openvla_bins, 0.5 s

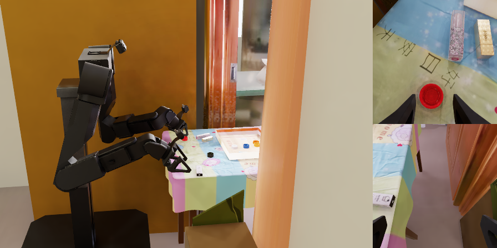R -1 154 1589, 82 49 30, 14 34 -93, 99. L -13 45 2062, 52 56 65, 61 28 -74, 40. Camera 791, 0 -94 -34

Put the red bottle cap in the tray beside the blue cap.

128 128 128 128 128 128 254 126 129 129 127 127 127 104
